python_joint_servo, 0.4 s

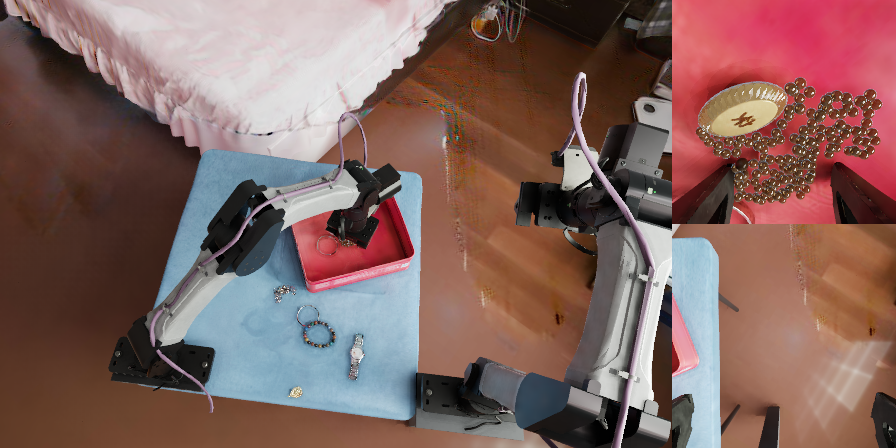R joints -14 74 90 -78 -5 -11, 278 -360 312, 47 -2 -88, -2 -100 1, 90. L joints -47 143 119 -66 0 -26, 325 -38 16, -1 1 -100, -35 -94 0, 49. Camera -104 -30 908, 46 3 -89, 11 -99 2
right.servo_j([-0.236, 1.300, 1.573, -1.359, -0.093, -0.194])
right.gripper.move(0.090)
left.servo_j([-0.819, 2.502, 2.076, -1.158, -0.001, -0.460])
left.gripper.move(0.049)

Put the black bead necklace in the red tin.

left.servo_j([-0.756, 2.354, 2.085, -1.322, -0.008, -0.454])
